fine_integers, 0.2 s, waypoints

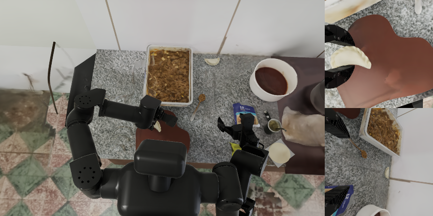R 373 -336 204, 78 21 -59, 25 -97 -3, 105. L 357 53 68, 0 1 -100, -92 38 0, 46. Camera -40 -5 1356, 36 1 -93, 4 -100 1
37264,-33618,20414,-26649,-3141,-13543,10520,35729,5316,6836,-17447,26075,83,4615

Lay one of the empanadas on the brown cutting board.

37264,-33618,20414,-26649,-3141,-13543,10520,35919,1928,6240,-16986,26390,76,4428
